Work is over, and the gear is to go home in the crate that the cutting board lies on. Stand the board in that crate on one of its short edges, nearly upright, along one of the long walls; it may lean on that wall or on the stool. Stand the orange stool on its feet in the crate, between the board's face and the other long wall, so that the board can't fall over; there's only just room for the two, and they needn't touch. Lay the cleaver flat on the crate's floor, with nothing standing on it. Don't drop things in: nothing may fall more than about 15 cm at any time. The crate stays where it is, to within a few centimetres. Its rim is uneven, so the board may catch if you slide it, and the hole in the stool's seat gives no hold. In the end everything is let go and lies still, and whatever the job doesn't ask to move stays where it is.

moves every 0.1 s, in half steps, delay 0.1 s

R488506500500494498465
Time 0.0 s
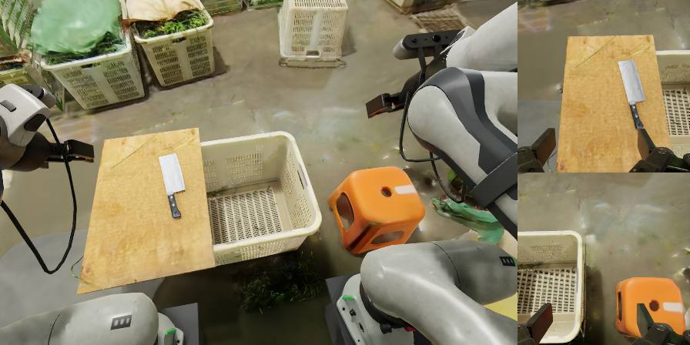C558 R576611365492588548598499519088e588567214 L399617330492589544598500519088e444567187

R478512499501486496465
R446526498503468492466
R417538498504452488481
R387554496506436485500
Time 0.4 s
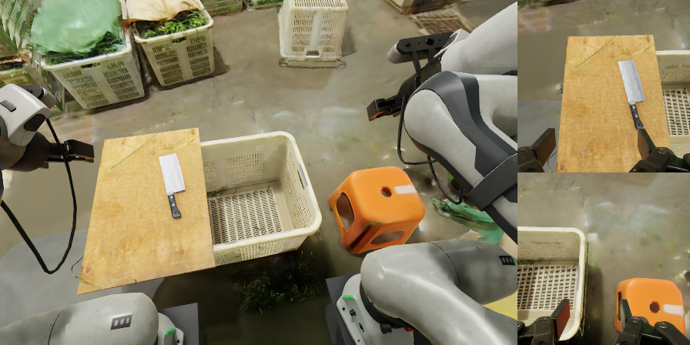C558 R572614365490588547596496529053e591566215 L399617330492589544598500519088e444567187

R367564495507424483500
R359570496507418481500
R357572498505414480500
R357574500505414479500
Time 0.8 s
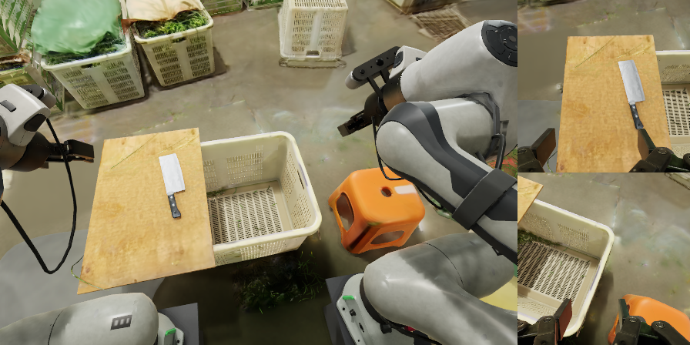C558 R555622363481587545580487558053e600565219 L399617330492589544598500519088e444567187

R360574502503414478500
R360576502503416478500
R362576504503416476500
R362576506503416476500
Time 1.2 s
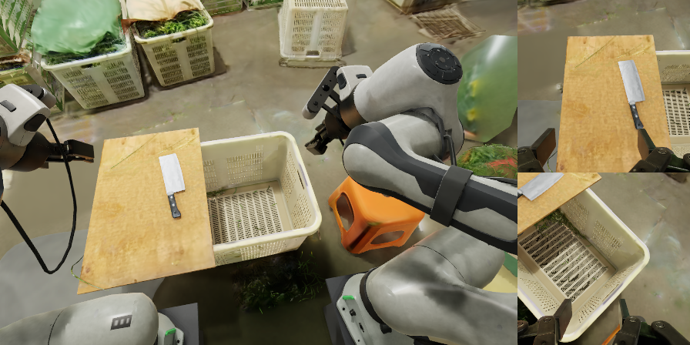C558 R534633361472588538548478585053e608556233 L399617330492589544598500519088e444567187

R361574510503414476500
R361572514503414476500
R358572516506414475500
R356574518506416475500
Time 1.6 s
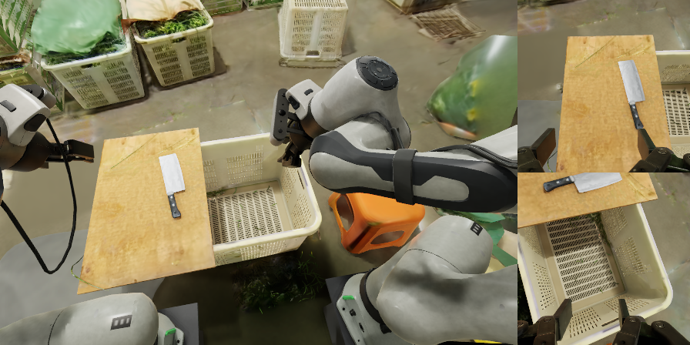C558 R512645359467591526499473596053e603545257 L399617330492589544598500519088e444567187

R354576517506416475500
R354578517505416477500
R352578517505418477500
R350578517505418477500
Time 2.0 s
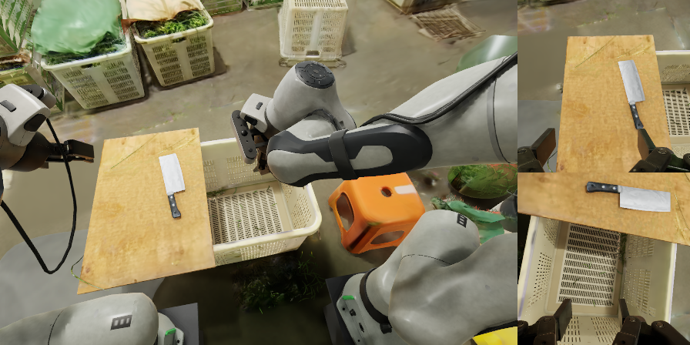C558 R494654358469594516461472588053e590539275 L399617330492589544598500519088e444567187

R350578517507418477500
R348578515507416477500
R351580513505416477500
R351580511503416476500
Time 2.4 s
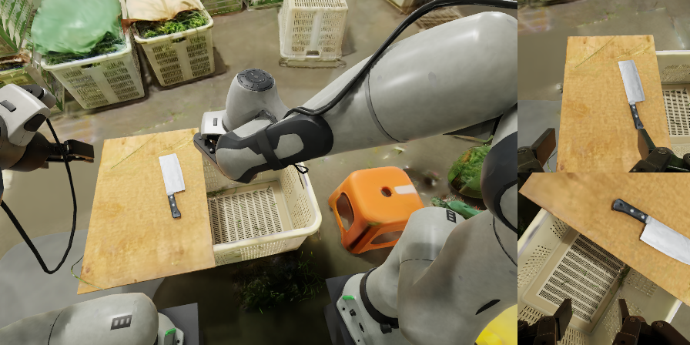C558 R474665357474596508426475562053e567541287 L399617330492589544598500519088e444567187

R349578509503418476500
R347578508503418478500
R346580506503418478500
R347580508503416478500
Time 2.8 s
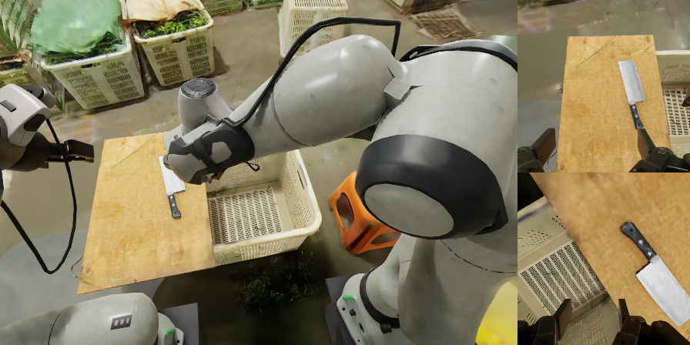C558 R451677356485599502403485520053e542551294 L399617330492589544598500519088e444567187

R351580511503416478500
R362574517505422479500
R374570520505428480500
R402554522502444484500
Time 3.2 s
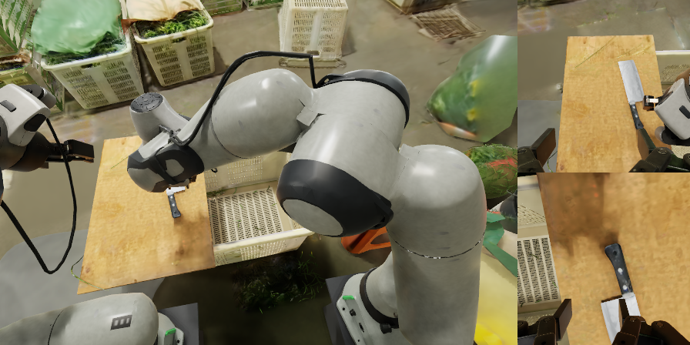C558 R432687354495600500402495480053e526564299 L399617330492589544598500519088e444567187

R424540521502458488500
R454520522501474492500
R475506519501484494500
R488498514501490496500
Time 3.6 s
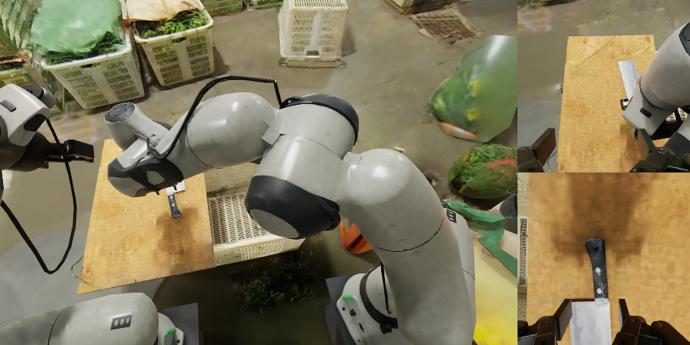C558 R423693356499600500406499465053e518574302 L399617330492589544598500519088e444567187

R494494511500494498500
R497496510500494498500
R499498508500494498500
R499500508
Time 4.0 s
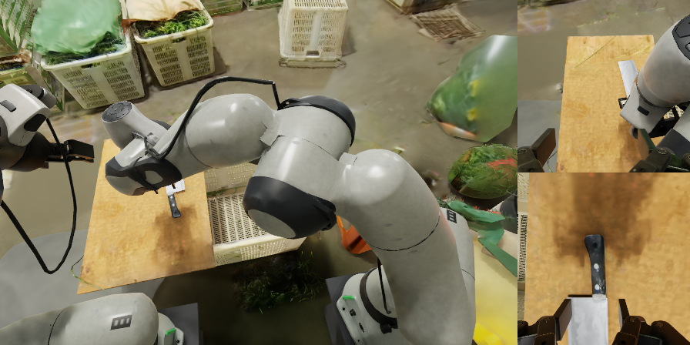C558 R423692356499600500407500464053e517575303 L399617330492589544598500519088e444567187

R497502506
R497504504
R498504500
hold
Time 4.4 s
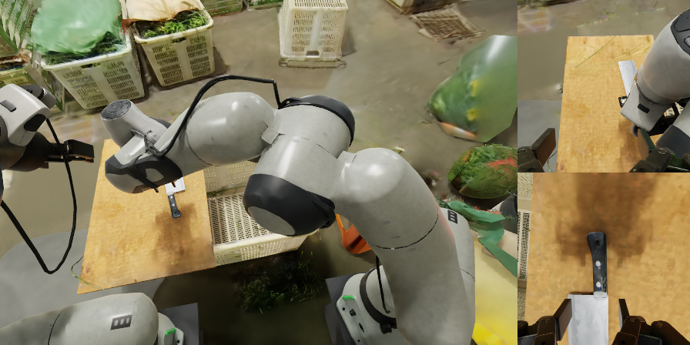C558 R422692357500600500407500462053e517576304 L399617330492589544598500519088e444567187

hold
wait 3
R502508500
R502520500
R502548500
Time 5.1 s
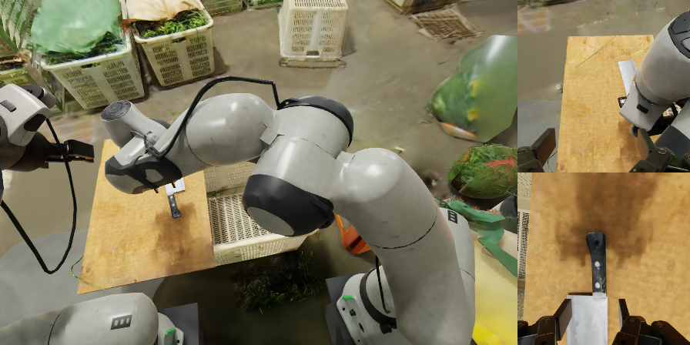C558 R422693357500600500407500462053e517577304 L399617330492589544598500519088e444567187

R500574500
R498588502
R495594503
R493578505
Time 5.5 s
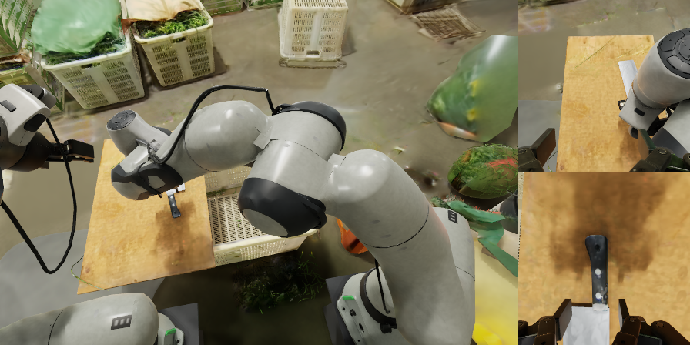C558 R423702356501600500408501462053e515580305 L399617330492589544598500519088e444567187

R491560509
R488536512
R486522516
R486510516
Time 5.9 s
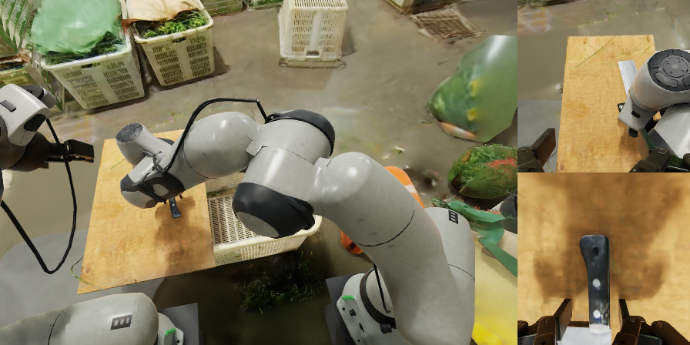C558 R423712357502600500408501462053e513586306 L399617330492589544598500519088e444567187

R488506514
R490504511
R493504507
R493504503
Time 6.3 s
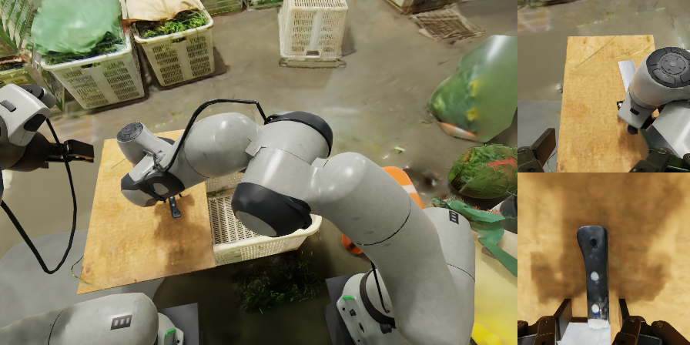C558 R423712358501600500407501462053e512587307 L399617330492589544598500519088e444567187

R493504503
R493504503500502502460
R495504503500502502460
R495502503500502500460
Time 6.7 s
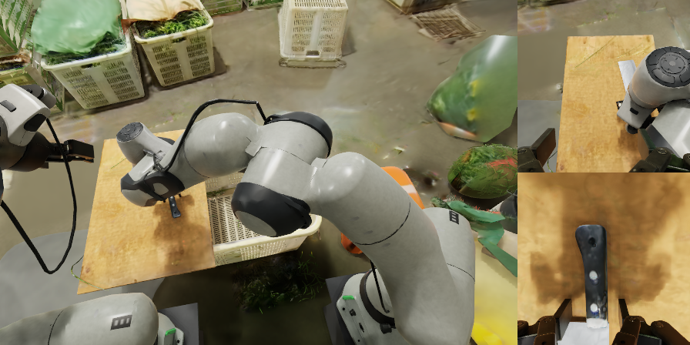C558 R421712358500600500407500462037e512587307 L399617330492589544598500519088e444567187

R503506505500502500463
R504508503500502498472
R504506503500502498472
R504506503500502498472
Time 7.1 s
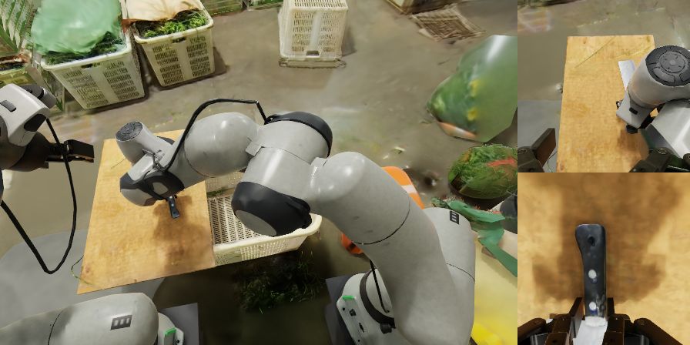C558 R421711358500600500407500462029e512587308 L399617330492589544598500519088e444567187

R504506503
R504506503
R504506503
R504506503
R504504503
R504500503
R504490503
R504478503
R504456503
R504434503
R502408500
R499384494
R500376488
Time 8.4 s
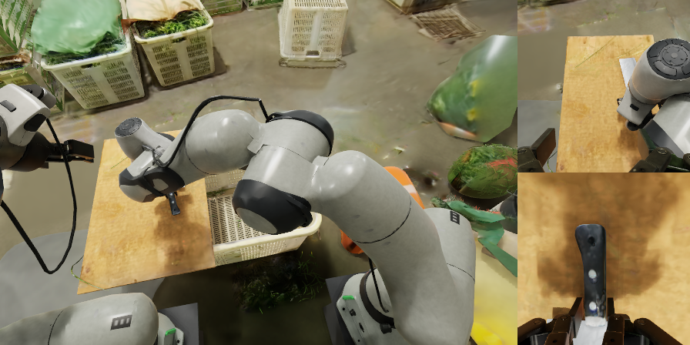C558 R422708361501600500407501462029e513586308 L399617330492589544598500519088e444567187

R502378484
R505398482
R507420481
R507444481
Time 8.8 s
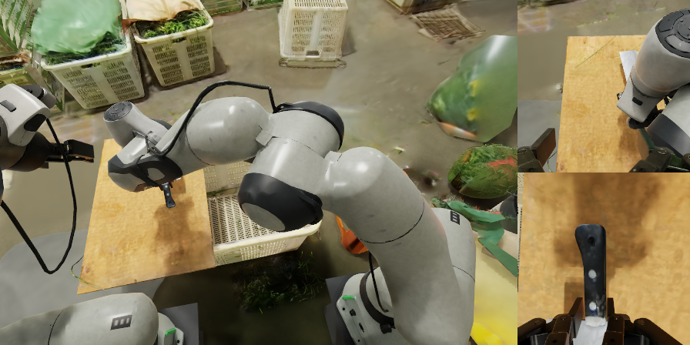C558 R421696361501600500407501462029e515581307 L399617330492589544598500519088e444567187

R509458481
R509464481
R509464481
R507464481
R507464481
R508466483
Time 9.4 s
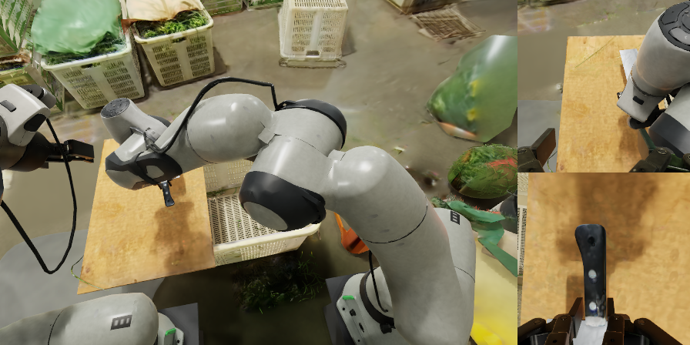C558 R421693361501600500407501463029e516579306 L399617330492589544598500519088e444567187

R508472487
R509482491
R507494495
R502504498
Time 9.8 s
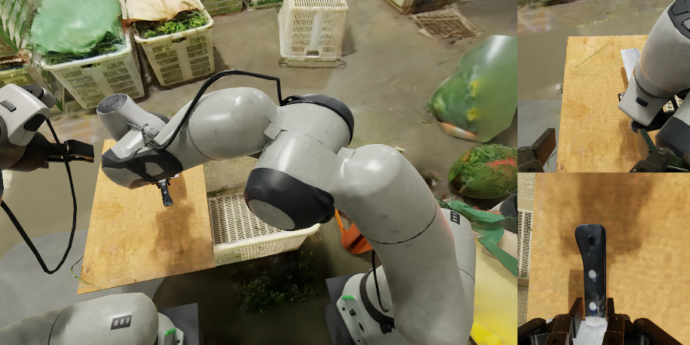C558 R422689359501600500407500463029e518577306 L399617330492589544598500519088e444567187

R498508502
R495508503
R491506505
R491504505
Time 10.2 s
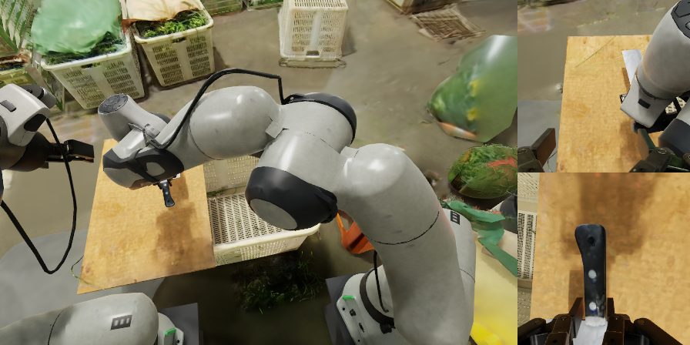C558 R423689358501600499407501463029e518576305 L399617330492589544598500519088e444567187

R491504505
R491504505
R491504505
R491504505
R493504503
R493504503
R493502503
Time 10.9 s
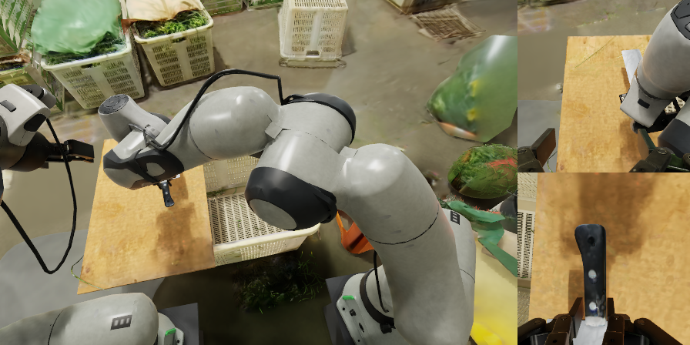C558 R422690359501600500407501463029e518576305 L399617330492589544598500519088e444567187

R496500501
hold
hold
hold
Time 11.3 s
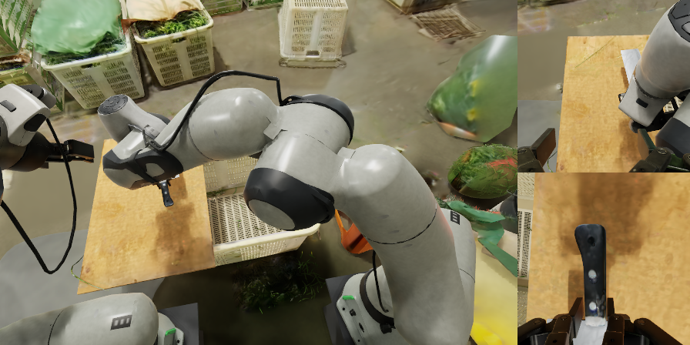C558 R422690359500600500407500463029e518577306 L399617330492589544598500519088e444567187

hold
R506500501500506500490
R512500504500510500490
R525500508502526500490
R538502514502538500490
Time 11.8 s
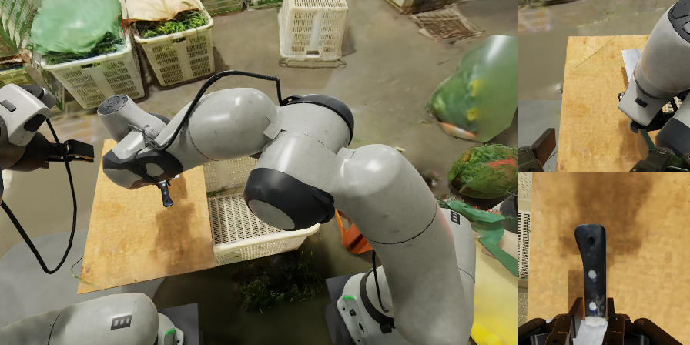C558 R422690359500600500406500466029e518577306 L399617330492589544598500519088e444567187

R558502518504556501490
R574502519504568503490
R587496514504578503490
R594490509501584504490
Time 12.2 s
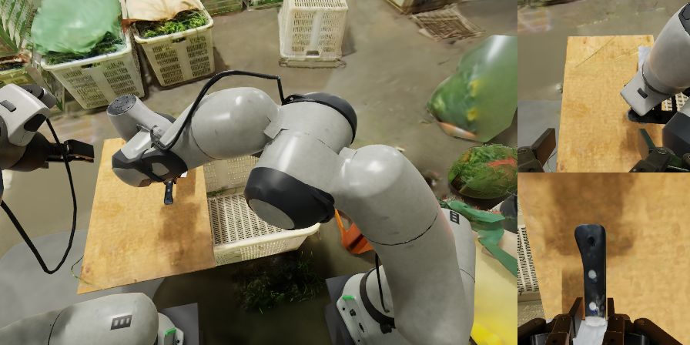C558 R428693365501600504400501499029e519575305 L399617330492589544598500519088e444567187

R596488506501586504490
R597488502501588506490
R597490502499588506490
R595492499499588506490
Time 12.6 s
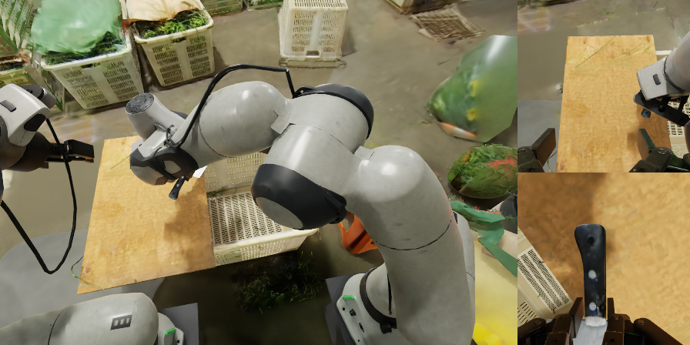C558 R437693369502600507407499537029e522570304 L399617330492589544598500519088e444567187

R595492501499588506490
R595492501501588506490
R593494501501588506490
R593494499501588508490
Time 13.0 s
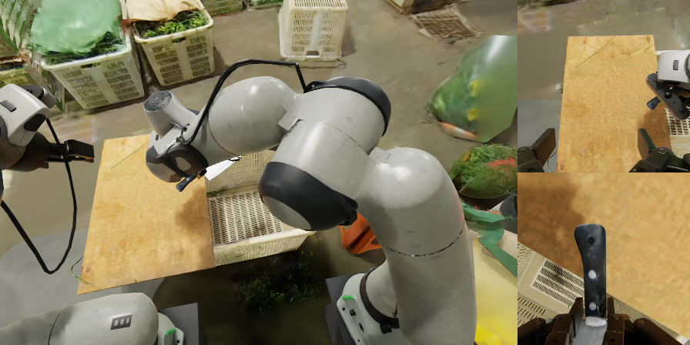C558 R448693373504599509432496573029e524566302 L399617330492589544598500519088e444567187

R593494499499588508490
R593494499499590508490
R595494499499590508490
R593494499501588508490
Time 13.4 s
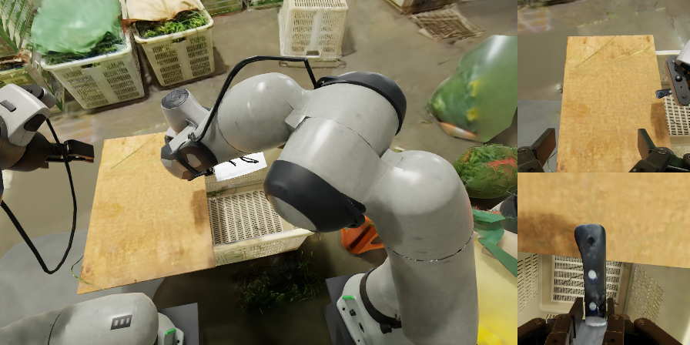C558 R459694377507599510471492595029e526564300 L399617330492589544598500519088e444567187

R591496499501588508490
R591496497501588508490
R589496497499590508490
R589498497499590508490
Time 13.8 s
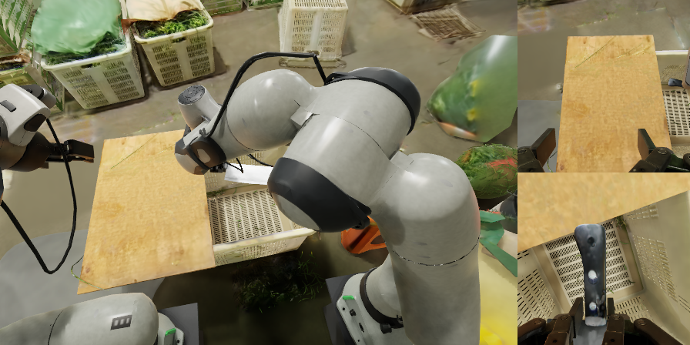C558 R472694382511599510521488597029e528562299 L399617330492589544598500519088e444567187

R589498497499590508490
R589498497501590508490
R590498495501590510490
R590498493501590510490
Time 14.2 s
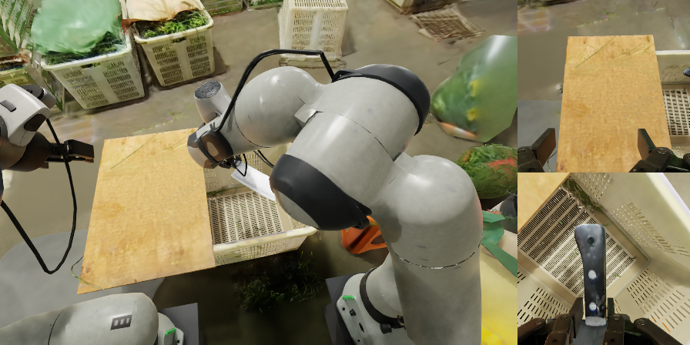C558 R482695386513599509557485581029e529561299 L399617330492589544598500519088e444567187

R586508492499584510490
R584518492499580510490
R576548491499568510490
R570574492499560508490
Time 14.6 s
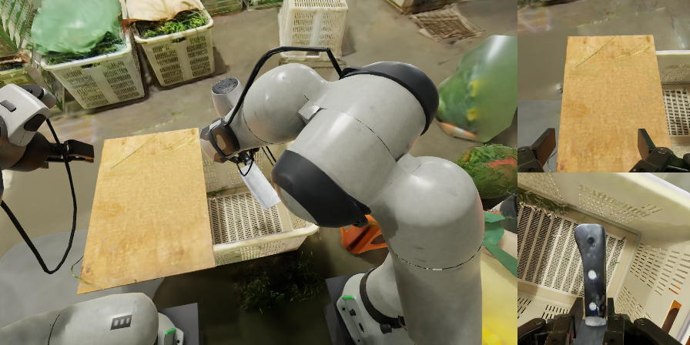C558 R493696388514599506587485547029e529561300 L399617330492589544598500519088e444567187

R565616495499546506490
R561650499499536504490
R556674502498526502490
R556686504498522502490
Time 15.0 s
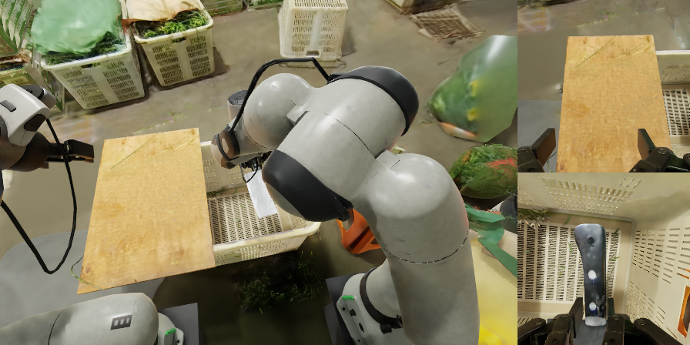C558 R500713389513599504594487530029e525568306 L399617330492589544598500519088e444567187

R548688507498518502490
R539684512497516504490
R529680510497512504490
R523678509497508504490
